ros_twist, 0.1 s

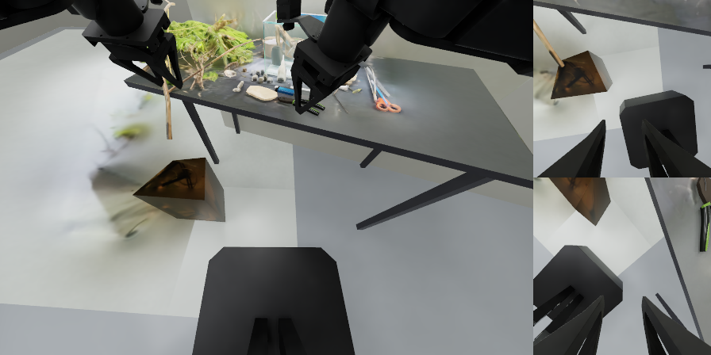R 485 -50 158, 18 18 -97, 71 -70 0, 40. L 534 220 173, 25 -5 -97, -20 -98 -1, 39. Base. Camera 221 24 326, 51 1 -86, 1 -100 0

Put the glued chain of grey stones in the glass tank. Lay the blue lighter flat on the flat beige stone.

right_twist: {linear: {x: 0.000, y: 0.000, z: 0.000}, angular: {x: 0.00, y: 0.00, z: 0.00}}
right_gripper: {position: 0.040}
left_twist: {linear: {x: 0.000, y: 0.000, z: 0.000}, angular: {x: 0.00, y: 0.00, z: 0.00}}
left_gripper: {position: 0.040}
cmd_vel: {linear: {x: 0.051, y: -0.006}, angular: {z: 0.00}}
